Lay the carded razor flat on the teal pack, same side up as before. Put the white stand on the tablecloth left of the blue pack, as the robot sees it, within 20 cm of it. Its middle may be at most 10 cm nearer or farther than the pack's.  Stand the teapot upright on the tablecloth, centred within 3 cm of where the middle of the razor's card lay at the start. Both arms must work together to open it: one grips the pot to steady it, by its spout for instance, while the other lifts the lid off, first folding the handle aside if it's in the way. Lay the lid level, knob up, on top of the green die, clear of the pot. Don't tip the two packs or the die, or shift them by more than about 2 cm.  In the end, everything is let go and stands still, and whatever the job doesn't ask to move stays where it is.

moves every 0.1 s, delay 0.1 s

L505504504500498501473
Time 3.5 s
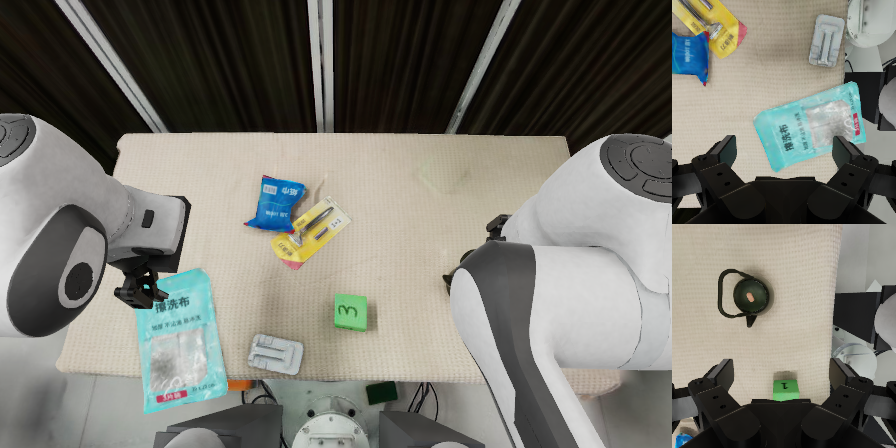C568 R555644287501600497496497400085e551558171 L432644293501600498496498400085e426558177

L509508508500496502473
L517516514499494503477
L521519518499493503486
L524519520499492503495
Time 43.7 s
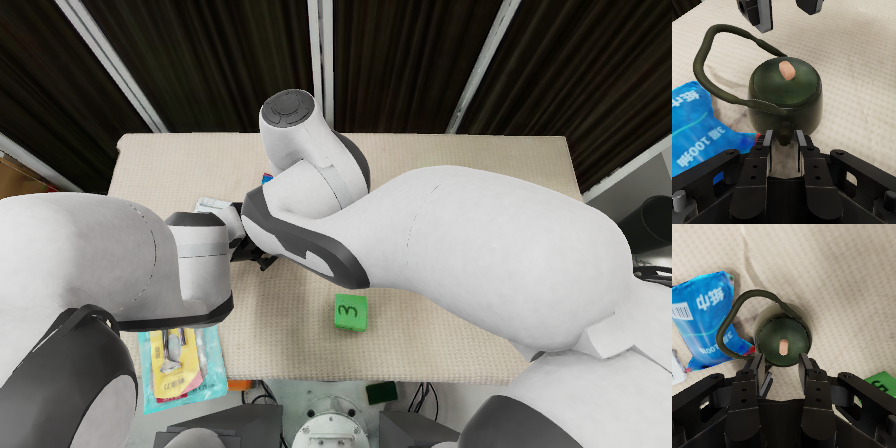C568 R482682333500600500586500448032e542562248 L468703326564570530543500410018e439560249

R500505500
R501511499500501500500
R501521498
R502526499500502499500
R500525499
R500520501
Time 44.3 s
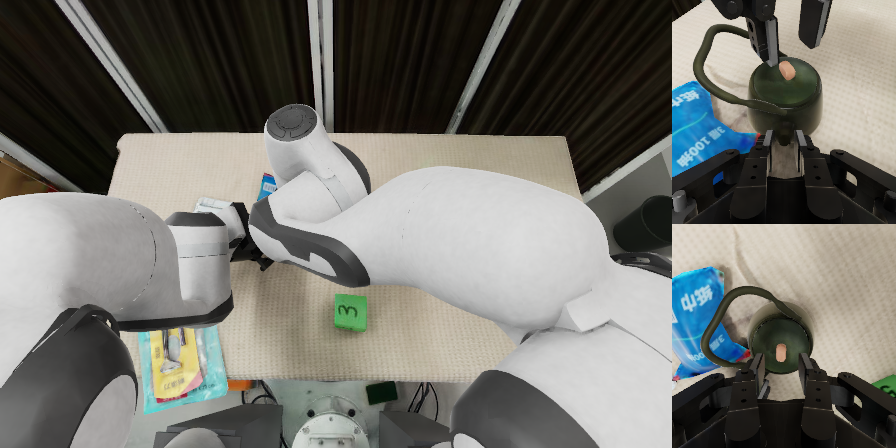C568 R482690332500600499584499446032e541564251 L468703326564570530543500410018e439560249

R500512501
R501509501
R500505501501500500468
R500502501501500500468
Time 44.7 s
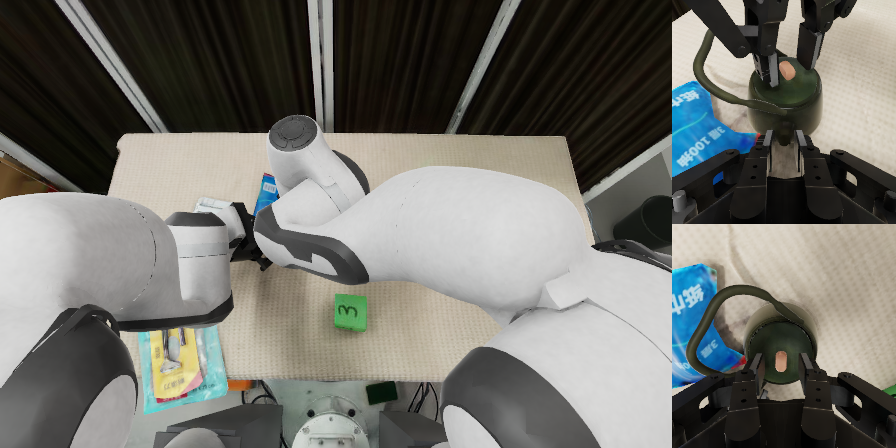C568 R482695332500600499584500446030e541566254 L468703326564570530543500410018e439560249

R501500500501500500472
R501500500500500499481
R501500500500500499490
R501500500500500499490
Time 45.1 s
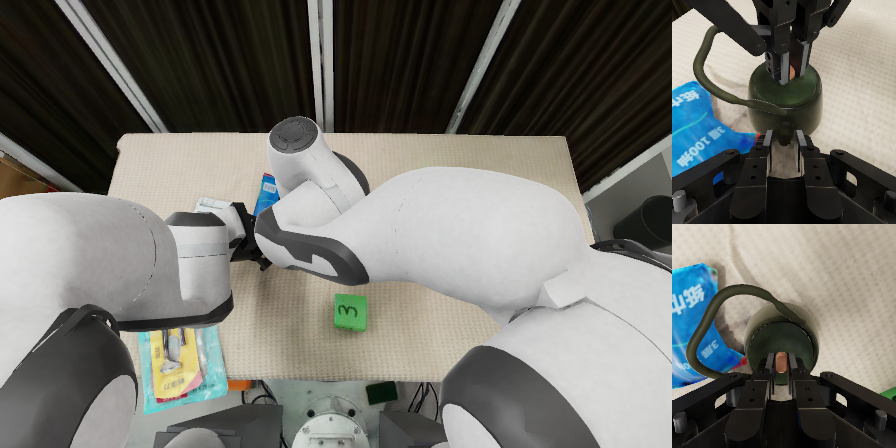C568 R482695332500600499584500446010e541566254 L468703326564570530543500410018e439560249

R500500500500500500490
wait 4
R500495500
R500489500
R500479500
R500472499
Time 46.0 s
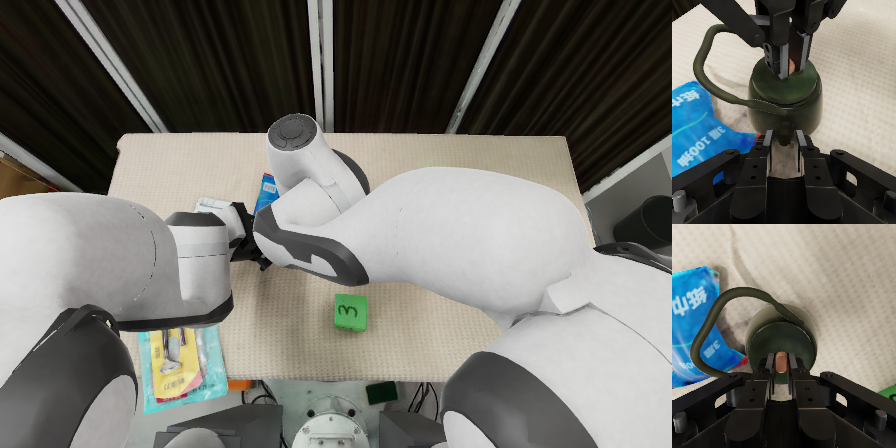C568 R482693332500600500584500446010e541565252 L468703326564570530543500410018e439560249

R500476499
R500484499
R500495499
hold
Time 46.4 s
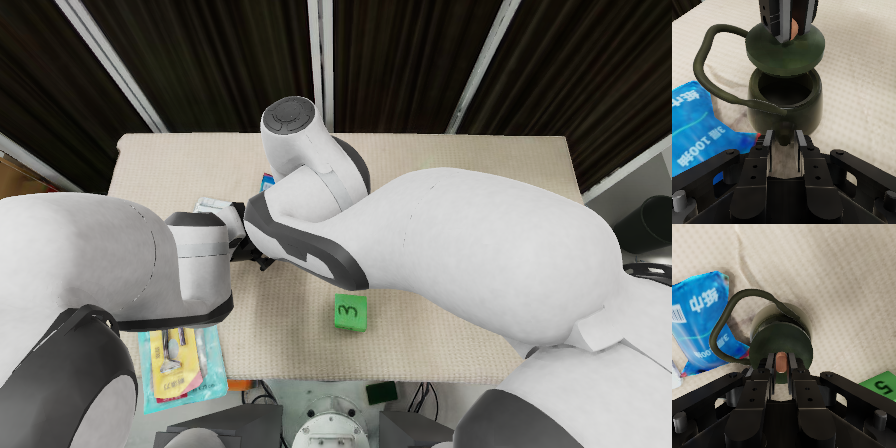C568 R482684332500600500584500446010e541562248 L468703326564570530543500410018e439560249

hold
hold
hold
hold
hold
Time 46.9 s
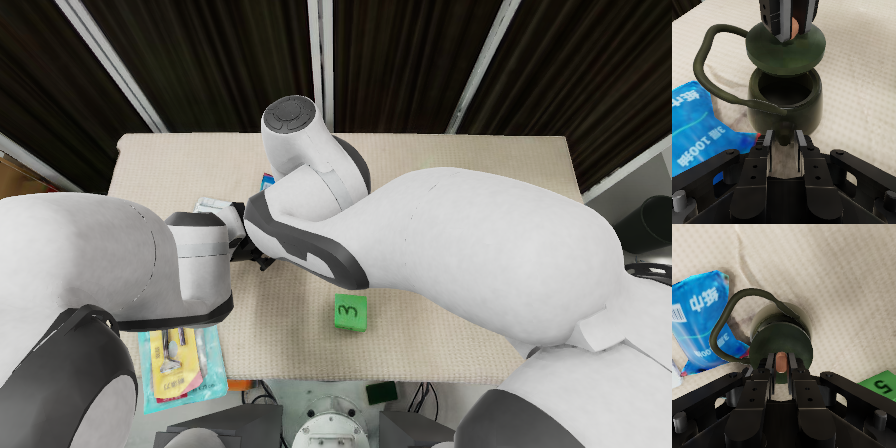C568 R482684332500600500584500446010e541562248 L468703326564570530543500410018e439560249

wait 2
R501493496
R502486493
R505488480
R508497470
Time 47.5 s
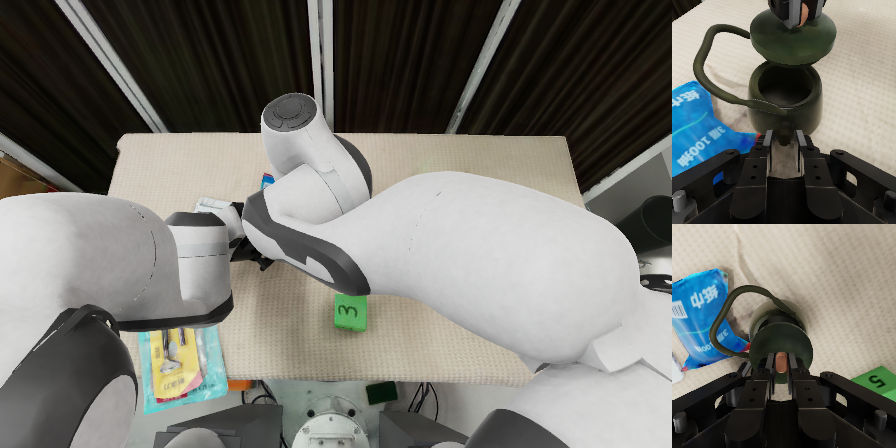C568 R483681330500600499584500446010e542560244 L468703326564570530543500410018e439560249

R511504464 L500500501500500500527
R510503467 L500500501500500500527
R510501468 L500500501500500500527
R509501467 L500501500500500500518
